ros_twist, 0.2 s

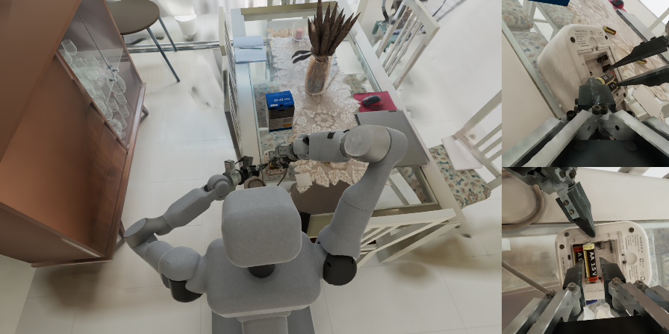R 521 -130 68, 35 30 -89, 93 0 36, 20. L 530 -92 55, 53 -76 -38, -59 -65 47, 0. Camera -155 23 1143, 53 -3 -85, -9 -100 -3

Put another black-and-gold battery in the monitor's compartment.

right_twist: {linear: {x: -0.005, y: 0.004, z: 0.002}, angular: {x: 0.03, y: -0.01, z: 0.00}}
right_gripper: {position: 0.019}
left_twist: {linear: {x: 0.001, y: 0.002, z: 0.001}, angular: {x: -0.01, y: -0.01, z: 0.00}}
left_gripper: {position: 0.000}
